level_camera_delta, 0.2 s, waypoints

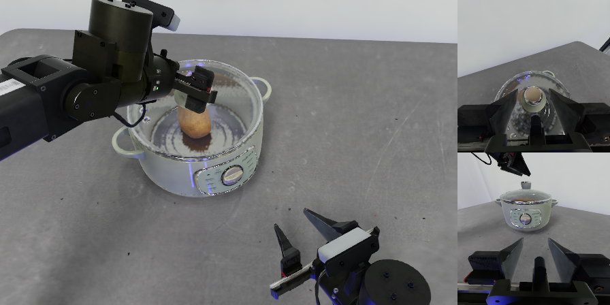R 98 498 228, -45 27 85, 89 0 46, 50. L -64 383 427, 40 56 73, 87 1 -49, 67. Camera 606, 0 81 58, 100 0 0

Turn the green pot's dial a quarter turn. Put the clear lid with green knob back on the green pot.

R500500500500500500501 L481494466492500504501
